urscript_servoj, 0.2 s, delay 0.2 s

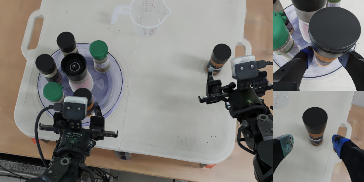R joints 22 42 -48 64 48 6 2, 389 -191 105, 81 31 -51, 35 -94 -1, 60. L joints 17 -9 24 86 -15 27 3, 266 106 75, 84 4 -53, 5 -100 1, 38. Camera 58 -42 911, 29 5 -96, 16 -99 0
servoj([0.3805, 0.7251, -0.8376, 1.1135, 0.8454, 0.0968, 0.0348]) # right
rq_move(92) # right
servoj([0.2996, -0.1572, 0.4251, 1.4973, -0.2573, 0.4736, 0.0509]) # left
rq_move(152) # left

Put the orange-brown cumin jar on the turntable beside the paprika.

servoj([0.4729, 0.5949, -0.8681, 0.8600, 0.7949, 0.1810, 0.1093]) # right
servoj([0.2996, -0.1557, 0.4227, 1.4960, -0.2523, 0.4736, 0.0509]) # left
rq_move(110) # left
